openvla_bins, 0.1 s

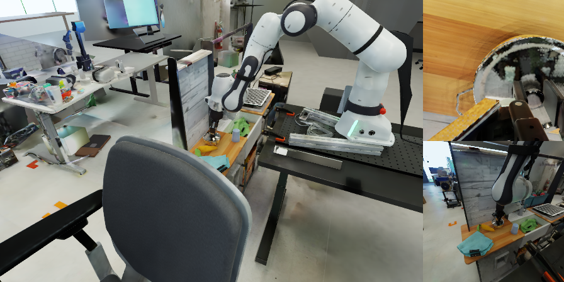R 8 -38 1309, -14 80 58, -20 55 -81, 17. Camera 756, 0 -83 -56

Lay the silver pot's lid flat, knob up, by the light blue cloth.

130 118 119 128 127 128 0
